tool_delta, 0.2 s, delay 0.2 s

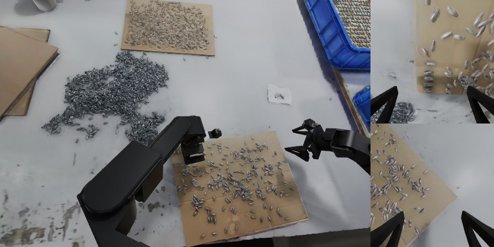R 458 706 261, -53 79 32, 51 -1 86, 80. L 82 757 237, -1 100 -2, 25 -2 -97, 98. Camera 820, 9 91 40, 100 -10 0

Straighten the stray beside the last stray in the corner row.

R500500500500500500501 L500496494501502500502
